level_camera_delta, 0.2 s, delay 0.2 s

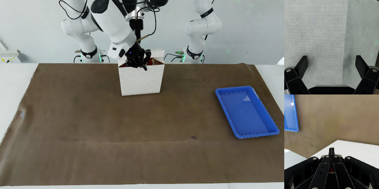R 27 574 564, 46 88 6, -88 47 -11, 0. L -13 615 725, 5 72 -70, -10 70 71, 87. Camera 876, 2 82 58, 100 -2 0

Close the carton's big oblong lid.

R500500500500500500499 L514512491499498496501
